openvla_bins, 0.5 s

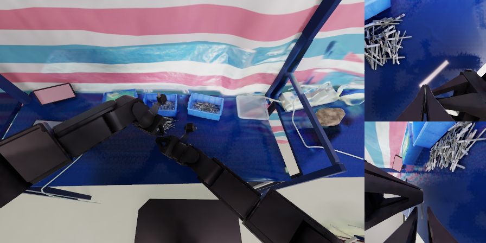R -84 72 597, -76 -27 60, 42 49 76, 13. L -77 41 600, 43 50 75, 76 26 -60, 2. Base. Camera 623, -1 -50 -87

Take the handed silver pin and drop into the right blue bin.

128 128 128 128 128 128 0 128 128 128 128 128 128 0 128 128 128
